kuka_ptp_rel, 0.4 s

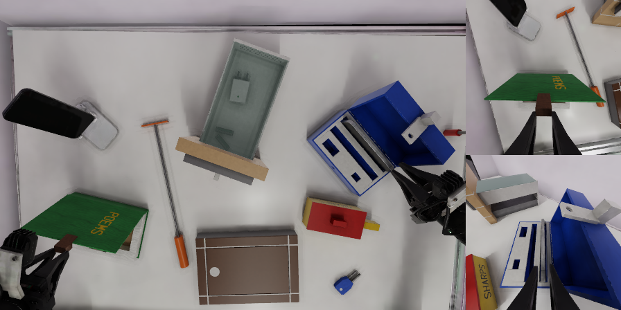R joints -4 107 55 13 -38 -27, 463 -322 103, 64 58 -50, 67 -74 0, 18. L joints -10 81 70 -58 1 2, 314 339 179, 34 -7 -94, -22 -97 -1, 22. Camera 537 8 599, -8 2 -100, 0 -100 -2

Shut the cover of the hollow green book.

R: GRIP(16.8)
L: PTP_REL {A1 0.21, A2 -8.05, A3 -12.47, A4 4.05, A5 -0.06, A6 -0.07}
L: GRIP(19.7)
